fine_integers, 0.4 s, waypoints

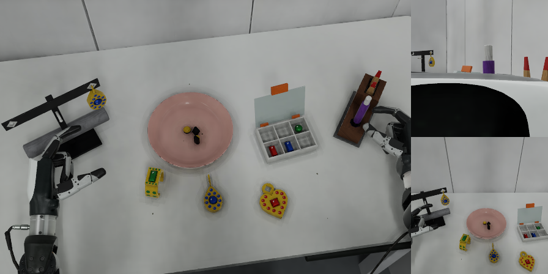R 489 -380 108, 60 72 34, 77 -64 0, 32, tips -60 126 174, -54 181 166, -41 122 106, -58 127 97, -85 124 93. L 463 231 176, 36 -93 11, 90 37 21, 88, tips -4 97 189, -5 208 179, 5 124 115, 23 129 113, 45 130 116. Camera -3 63 1093, 45 -7 -89, -14 -99 0
48855,-37958,10843,-13493,-6329,-19221,3209,-5983,12619,17360,-5413,18104,16646,-4058,12162,10555,-5843,12703,9710,-8528,12414,9277,46346,23145,17636,9848,11458,-8033,8830,-353,9673,18923,-535,20753,17926,466,12355,11461,2349,12927,11252,4464,13008,11634

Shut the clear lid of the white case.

48267,-38968,13475,-13968,-9778,-17227,4153,-5999,12548,17376,-5424,18173,16652,-4058,12162,10555,-5843,12703,9710,-8523,12413,9268,46345,23136,17663,9861,11464,-8046,8927,-356,9737,18925,-535,20677,17945,466,12355,11461,2349,12927,11251,4464,13008,11634
